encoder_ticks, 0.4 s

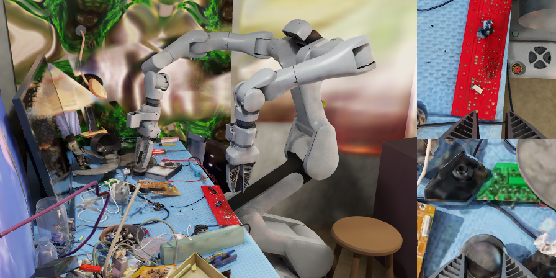R joints 26 -28 -109 -69 135 -56 -35, 624 -103 79, 24 9 -97, 34 -94 0, 34. L joints -88 76 173 -118 -27 26 -62, 395 339 131, 1 -17 -98, -100 -4 0, 27. Camera 965 1626 817, -32 -88 -34, -94 34 0
2343,1732,807,1265,3589,1408,1652,34,1048,2914,4012,708,1740,2348,1338,27

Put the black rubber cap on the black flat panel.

2346,1729,810,1261,3591,1406,1652,0,1048,2914,4012,708,1740,2348,1338,27
